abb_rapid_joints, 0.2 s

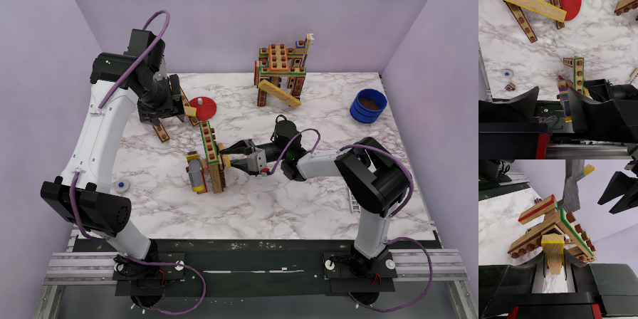R joints 37 111 52 54 -65 -51, 285 85 140, -21 98 -5, 68 18 71, 31. L joints -13 96 112 -80 -3 -22, 338 230 268, 44 -5 -90, 15 -98 13, 62. Camera -107 49 848, 48 -1 -88, -1 -100 0
T_ROB_R: MoveAbsJ [36.8,111.1,52.3,53.6,-64.9,-51.2], vmax, fine, tool0;
T_ROB_R: g_MoveTo 31.1;
T_ROB_L: MoveAbsJ [-13.0,96.0,112.1,-79.7,-3.1,-21.8], vmax, fine, tool0;
T_ROB_L: g_MoveTo 62.0;

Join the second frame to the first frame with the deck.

T_ROB_R: MoveAbsJ [37.0,111.3,50.5,56.1,-64.7,-52.7], vmax, fine, tool0;
T_ROB_R: g_MoveTo 20.6;
T_ROB_L: MoveAbsJ [-7.3,103.0,118.4,-78.7,3.5,-30.9], vmax, fine, tool0;
T_ROB_L: g_MoveTo 62.2;
